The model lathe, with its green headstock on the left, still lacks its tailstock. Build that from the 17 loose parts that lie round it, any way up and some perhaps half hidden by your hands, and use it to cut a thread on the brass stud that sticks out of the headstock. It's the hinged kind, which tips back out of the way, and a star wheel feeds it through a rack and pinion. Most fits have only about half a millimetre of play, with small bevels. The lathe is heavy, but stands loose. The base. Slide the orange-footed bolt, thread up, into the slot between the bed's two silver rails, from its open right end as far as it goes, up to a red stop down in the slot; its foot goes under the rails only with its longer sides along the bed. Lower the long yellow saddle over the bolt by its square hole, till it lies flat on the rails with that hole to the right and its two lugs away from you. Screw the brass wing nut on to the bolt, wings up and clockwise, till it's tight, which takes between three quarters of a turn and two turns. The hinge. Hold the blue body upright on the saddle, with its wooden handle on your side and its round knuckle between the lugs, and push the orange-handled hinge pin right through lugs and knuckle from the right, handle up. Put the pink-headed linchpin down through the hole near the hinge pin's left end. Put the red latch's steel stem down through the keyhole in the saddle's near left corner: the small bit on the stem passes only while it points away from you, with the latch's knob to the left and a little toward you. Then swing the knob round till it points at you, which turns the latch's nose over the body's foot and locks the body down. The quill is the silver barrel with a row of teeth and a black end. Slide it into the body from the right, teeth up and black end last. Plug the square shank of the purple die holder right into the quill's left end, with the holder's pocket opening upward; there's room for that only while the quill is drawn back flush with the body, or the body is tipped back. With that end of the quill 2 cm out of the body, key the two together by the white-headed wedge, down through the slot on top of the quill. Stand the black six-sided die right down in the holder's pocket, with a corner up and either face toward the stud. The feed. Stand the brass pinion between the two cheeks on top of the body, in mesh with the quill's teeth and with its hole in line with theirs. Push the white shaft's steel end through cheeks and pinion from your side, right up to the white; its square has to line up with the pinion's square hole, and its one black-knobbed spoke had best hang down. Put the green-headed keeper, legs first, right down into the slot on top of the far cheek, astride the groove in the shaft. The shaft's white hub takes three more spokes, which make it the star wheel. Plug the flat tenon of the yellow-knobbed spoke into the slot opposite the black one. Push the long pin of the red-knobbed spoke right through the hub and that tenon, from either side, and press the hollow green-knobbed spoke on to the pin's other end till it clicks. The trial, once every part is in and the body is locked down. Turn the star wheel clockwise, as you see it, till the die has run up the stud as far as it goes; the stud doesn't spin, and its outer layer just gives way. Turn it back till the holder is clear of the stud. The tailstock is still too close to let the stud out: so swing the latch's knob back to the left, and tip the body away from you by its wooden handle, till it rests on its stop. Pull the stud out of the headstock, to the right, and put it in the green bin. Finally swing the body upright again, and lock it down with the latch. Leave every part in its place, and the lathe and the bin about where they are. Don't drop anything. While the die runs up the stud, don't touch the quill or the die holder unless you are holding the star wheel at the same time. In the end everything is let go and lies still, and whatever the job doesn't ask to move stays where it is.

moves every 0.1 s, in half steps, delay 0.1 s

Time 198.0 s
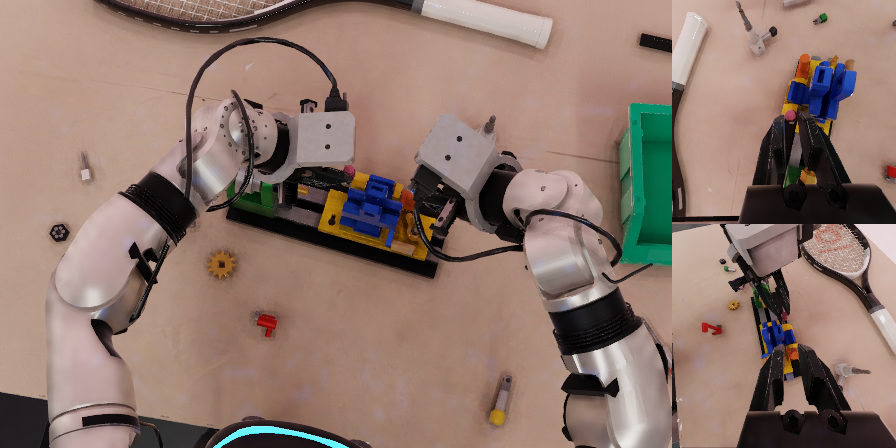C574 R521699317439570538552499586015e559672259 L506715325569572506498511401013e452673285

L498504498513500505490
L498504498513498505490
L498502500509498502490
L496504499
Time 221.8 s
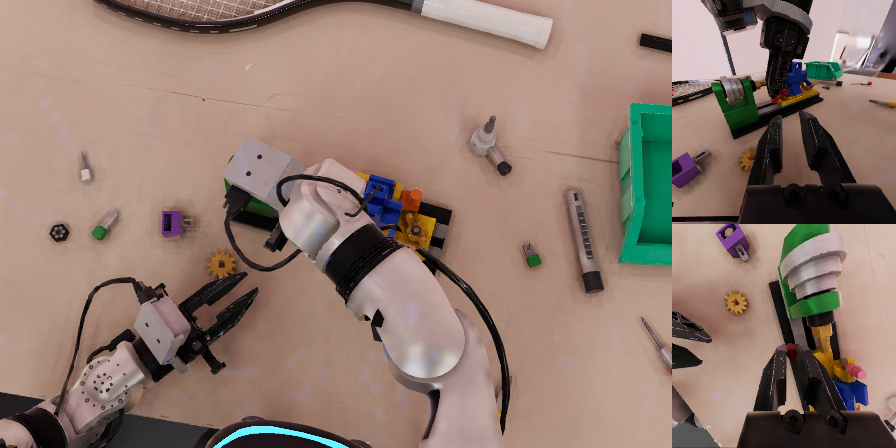C574 R490721314477596516551498586011e520666272 L480718295578496562562498422018e421692243

hold
hold
R500500498496498501490
R499498496492494502490
R501500496496494499490
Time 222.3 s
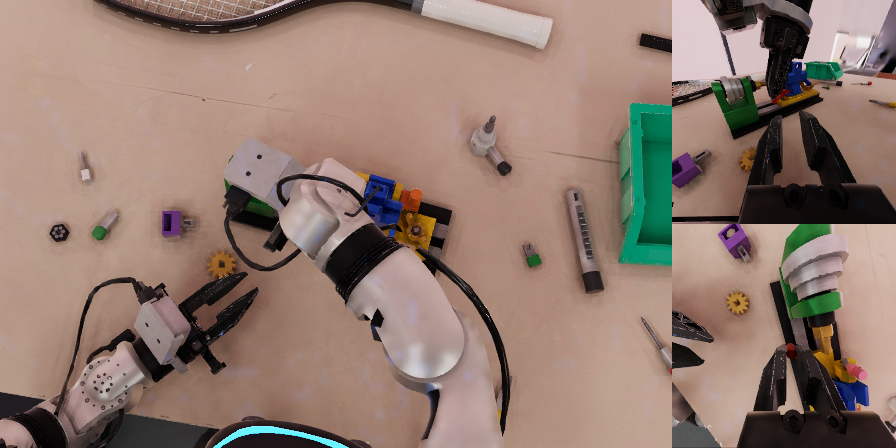C574 R489721313475596514550500587011e519666272 L480718295578496562562498422018e421692243

R501502494
R501502494
R501502494
R497504495
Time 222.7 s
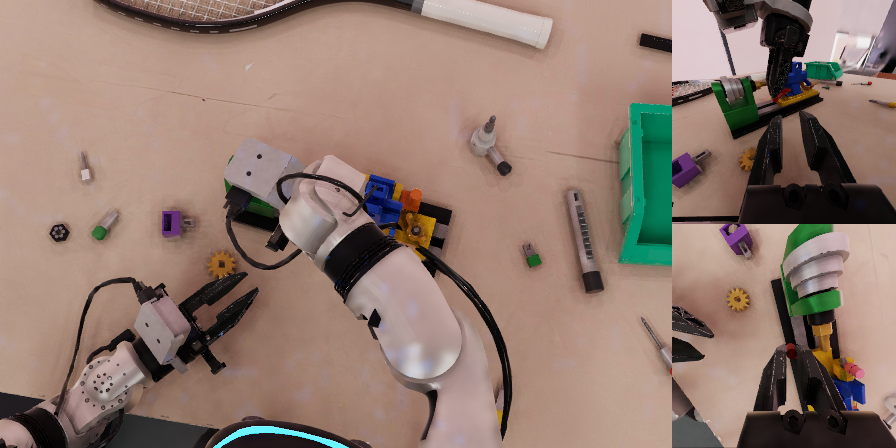C574 R490721313477596514548499588011e519665272 L480718295578496562562498422018e421692243

R497504496
R497504496
R497504495
R497504496
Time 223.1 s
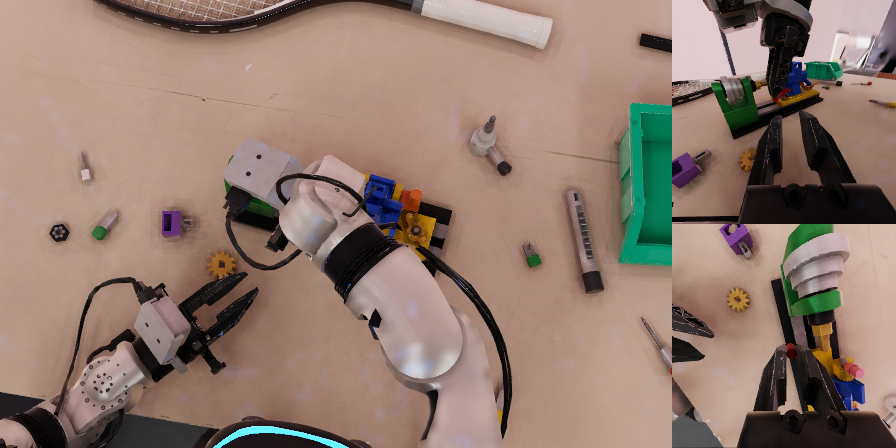C574 R490721313477596514548499588011e519665272 L480718295578496562562498422018e421692243

R499504496
hold
hold
hold
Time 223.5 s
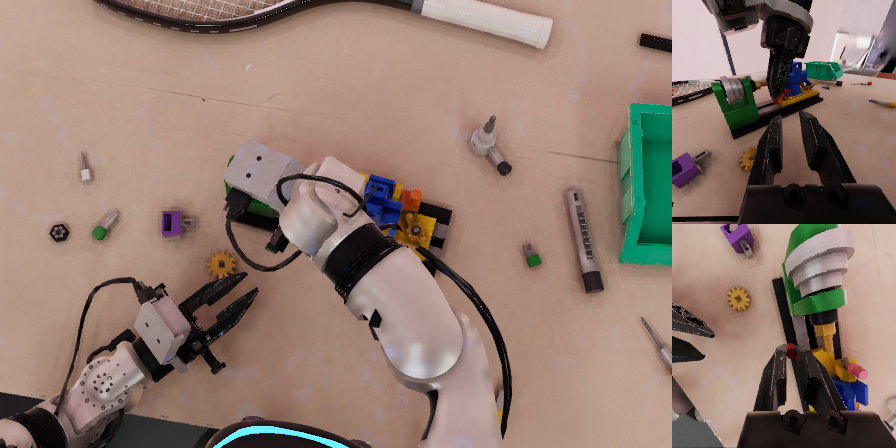C574 R490721313477596513548500588011e519666272 L480718295578496562562498422018e421692243

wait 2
R500502500
hold
R500504500
R500504500
R498506498
R498506498
R500508498
R500508498
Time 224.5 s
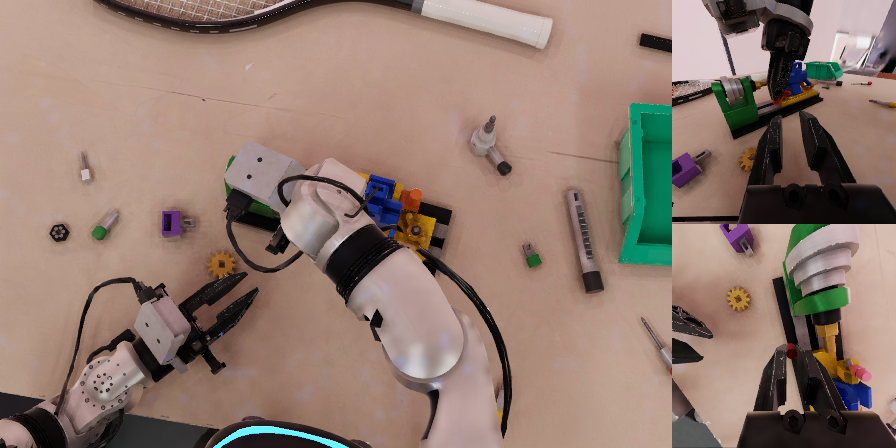C574 R490722313476596513548500588011e520666272 L480718295578496562562498422018e421692243

R500508498
R500508500
R500510498
R500508500
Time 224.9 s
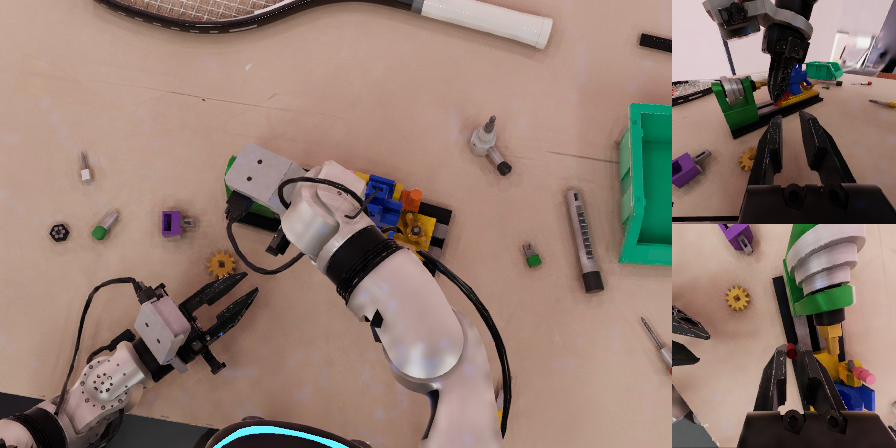C574 R490723313476596513548500588011e520667272 L480718295578496562562498422018e421692243

R498506498
hold
R500500500
R500500500500500500490
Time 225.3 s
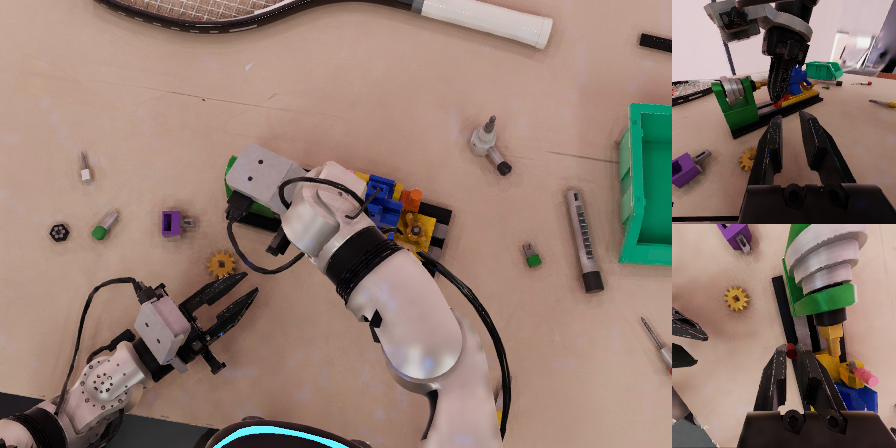C574 R490724313476596513549500587011e519667272 L480718295578496562562498422018e421692243

hold
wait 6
R501500496500486500490
R504500491500470500490
R505500487502458498490
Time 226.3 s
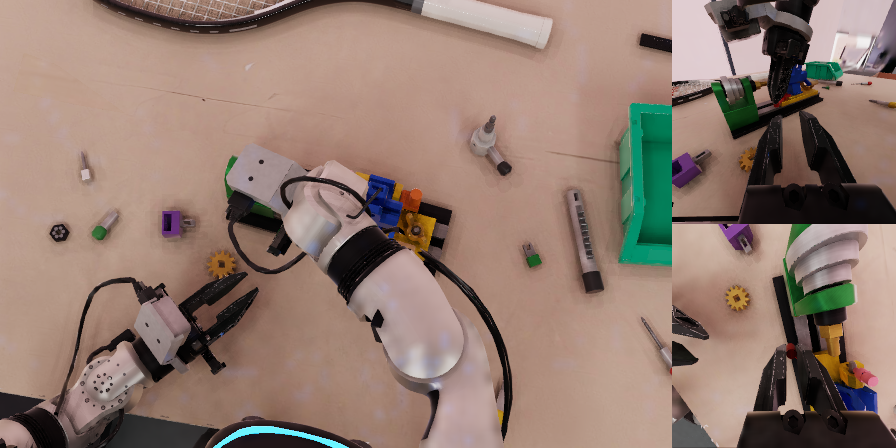C574 R490723312475596512546501589011e520667272 L480718295578496562562498422018e421692243

R505502487504454497490
R507500486504454497490
R508500488502454498490
R510500488502454498490
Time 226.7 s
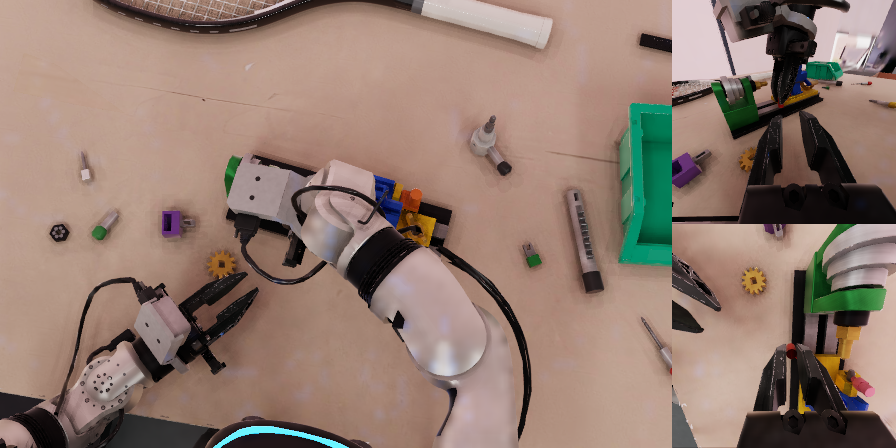C574 R491724309473596505519501598011e525666272 L480718295578496562562498422018e421692243

R512498489502454498490
R512498489504454497490
R513498491502456498490
R513500491502456498490
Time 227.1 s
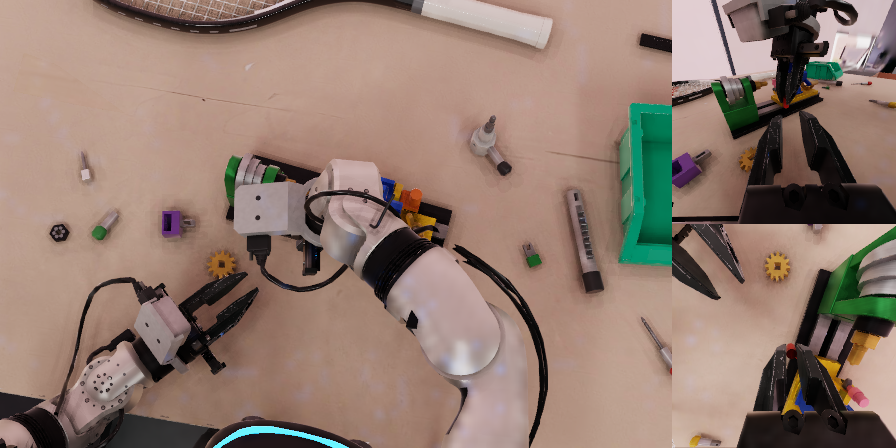C574 R493724307473596498492500600011e528666272 L480718295578496562562498422018e421692243

R515500493502456500490
R515498493502454500490
R515498495502454500490
R515498495502456500490
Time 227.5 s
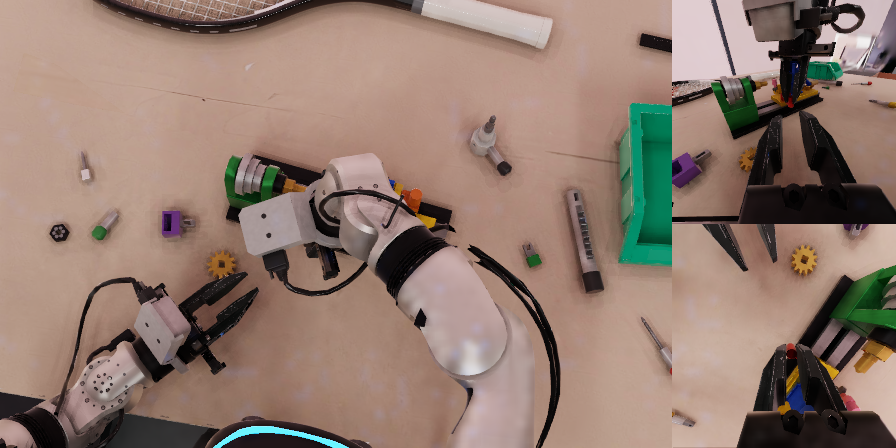C574 R495724305474596490466500594011e529666272 L480718295578496562562498422018e421692243

R515498495502456500490
R512498498502470500490
R506498501502484498490
hold
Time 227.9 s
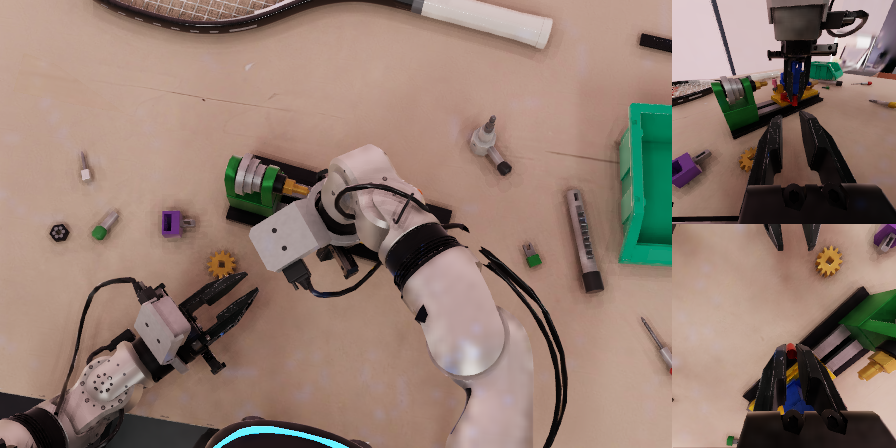C574 R497724305476596486449500586011e529667272 L480718295578496562562498422018e421692243

hold
hold
hold
hold
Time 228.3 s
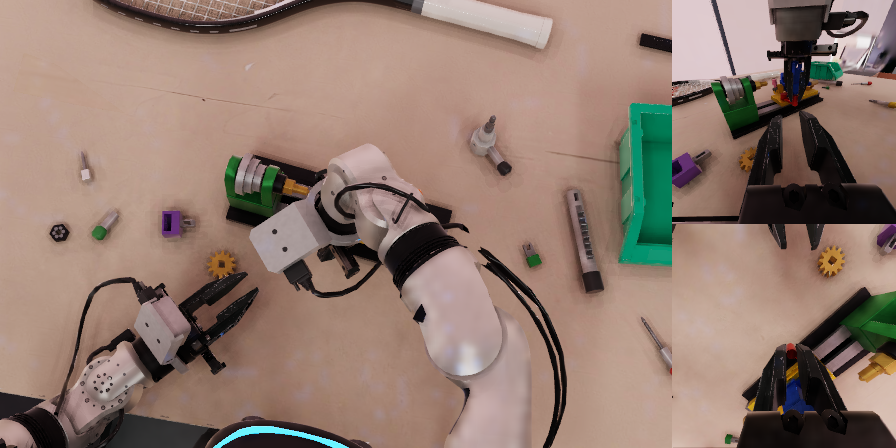C574 R497724305477596486449500586011e529667272 L480718295578496562562498422018e421692243

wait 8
R502500500
R502500500500500500514
R502500500500500500514
R500500500500500500512
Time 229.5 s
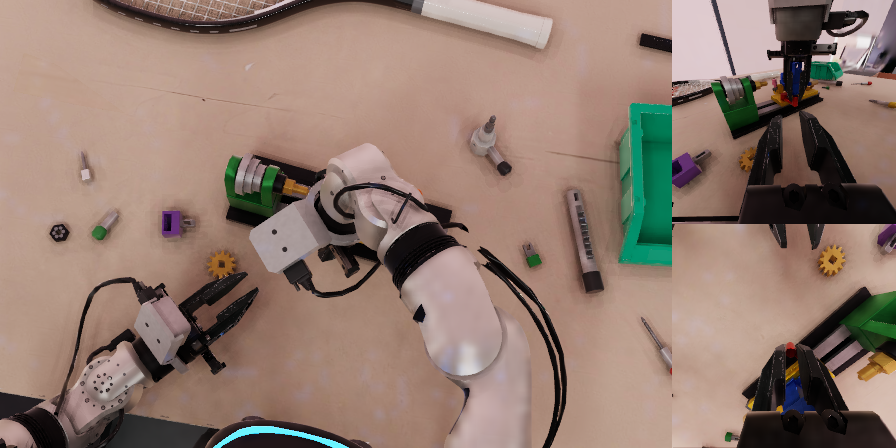C574 R497723305478597487449500586022e529667272 L480718295578496562562498422018e421692243

R499502496
R499502496
R497502496
R498502498
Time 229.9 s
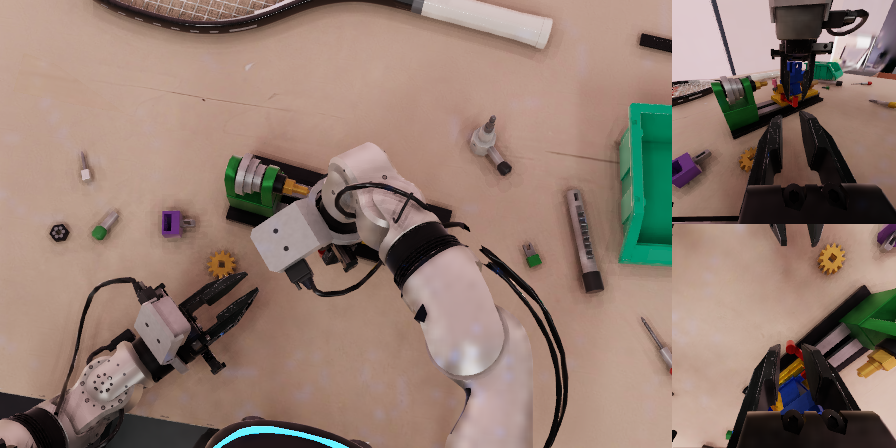C574 R498723305478597487449500586024e529667272 L480718295578496562562498422018e421692243

R500492500
R502480502
R507458505
R510442508
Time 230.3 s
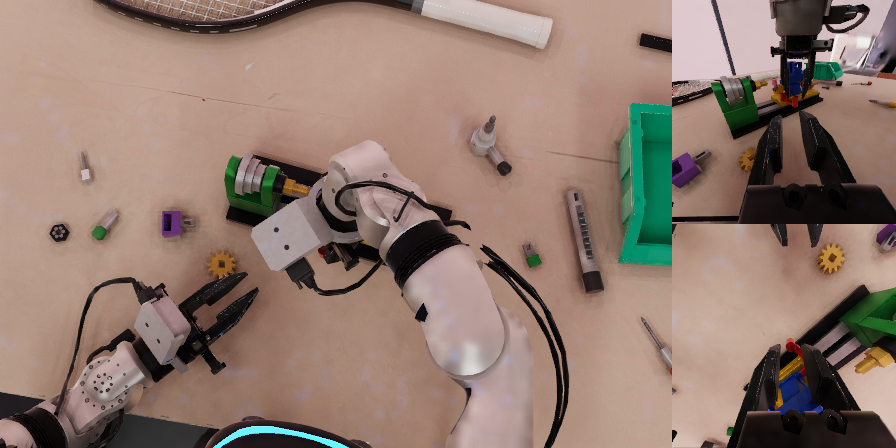C574 R499721306479597487448500586024e532664272 L480718295578496562562498422018e421692243

R516448478501514506519
R525460450502526510519
R518478447500520508511
R507490444500520508500
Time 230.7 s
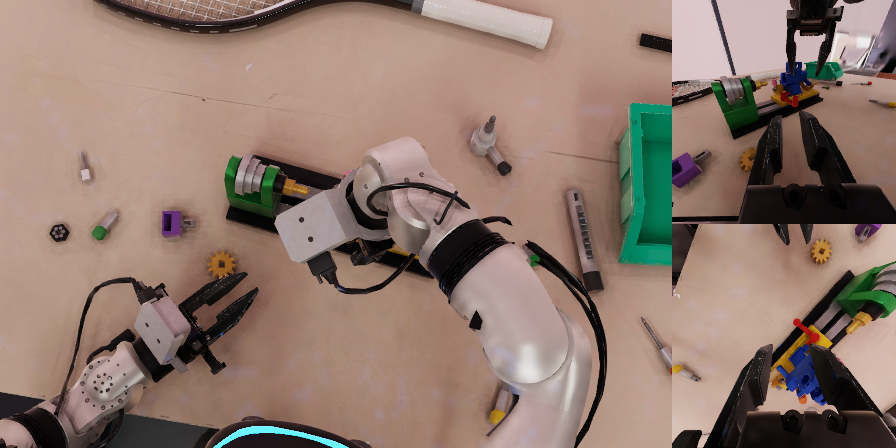C574 R505713303476597492458497591041e540658270 L480718295578496562562498422018e421692243

R519490451504530511500
R539486449507540513500
R534490448507538513500
R536494454507538513500
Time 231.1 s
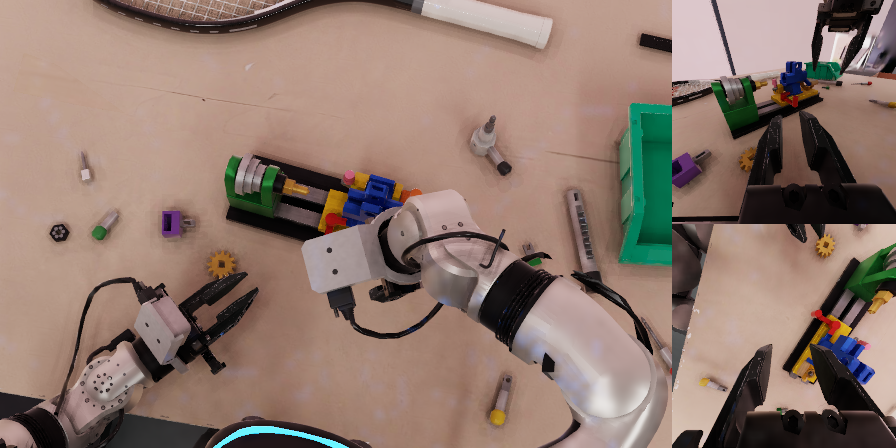C574 R512711294470595502480491597042e554654262 L480718295578496562562498422018e421692243

R538498458505540515500
R539498462505540515500
R540498465507540515500
R543498469507538513500
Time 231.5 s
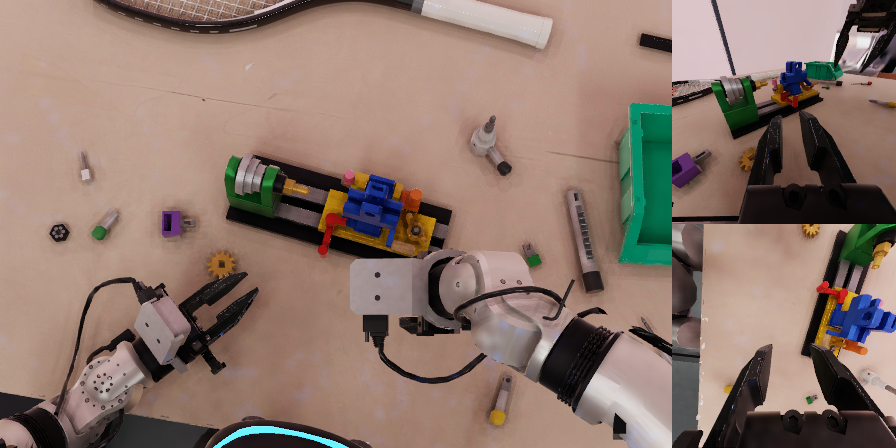C574 R519711289465593514504487599042e563653253 L480718295578496562562498422018e421692243

R544500473507538513500
R544502477507538513500
R545504481507540513500
R544504485509540515500
